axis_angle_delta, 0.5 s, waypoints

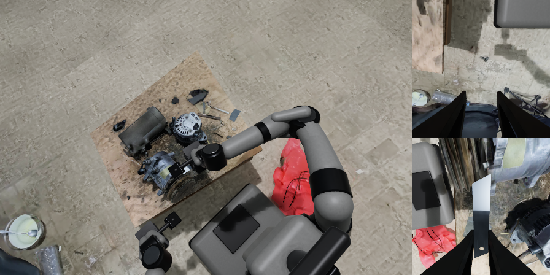R 388 -18 185, 8 12 -99, 99 -15 6, 16. L 282 263 159, -1 4 -100, -100 0 1, 37. Camera 196 99 1160, 23 -21 -95, -68 -73 0

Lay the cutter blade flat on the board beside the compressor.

right position: 0.9 6.3 0.4; rotation: -0.09 -0.59 0.80 1.8; gripper: 1.1
left position: -1.4 5.5 0.0; rotation: -0.79 -0.31 0.53 1.6; gripper: 3.8
